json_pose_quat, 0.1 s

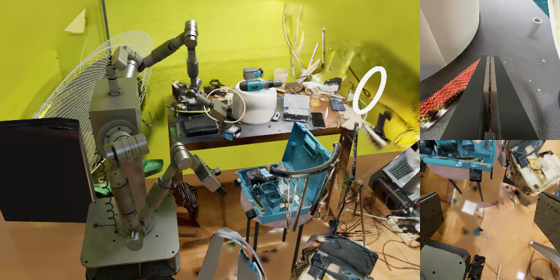R 353 -306 317, 55 16 -82, 27 -96 0, 75. L 549 300 249, 81 -21 -55, -20 -98 7, 0. Camera 142 -1491 1376, 12 82 -56, 99 -14 0
{"right": {"position": [0.353, -0.306, 0.317], "rotation": [0.042, -0.945, -0.127, -0.299], "gripper": 0.075}, "left": {"position": [0.549, 0.300, 0.249], "rotation": [0.080, 0.878, -0.071, 0.467], "gripper": 0.000}}

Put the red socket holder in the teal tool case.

{"right": {"position": [0.354, -0.305, 0.319], "rotation": [0.042, -0.945, -0.127, -0.300], "gripper": 0.073}, "left": {"position": [0.542, 0.299, 0.250], "rotation": [0.082, 0.877, -0.073, 0.468]}}
